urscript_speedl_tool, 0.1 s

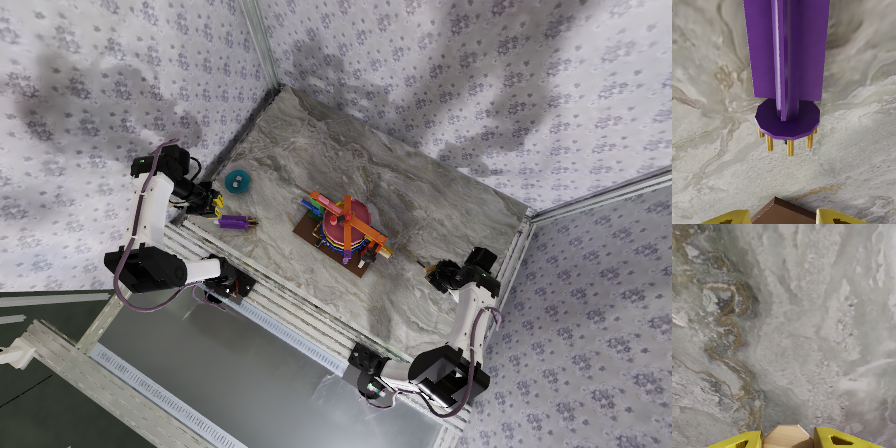R 322 874 34, -18 97 18, -68 1 -73, 15. L -376 789 232, 26 96 -12, 6 11 99, 20. Camera 942, 0 97 23, 100 0 0

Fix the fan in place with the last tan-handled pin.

speedl(in_tool([0.000, 0.000, 0.000, 0.00, 0.00, 0.00]), a=5) # right
rq_move(255) # right
speedl(in_tool([0.002, 0.011, 0.069, -0.04, -0.03, 0.00]), a=5) # left
rq_move(181) # left
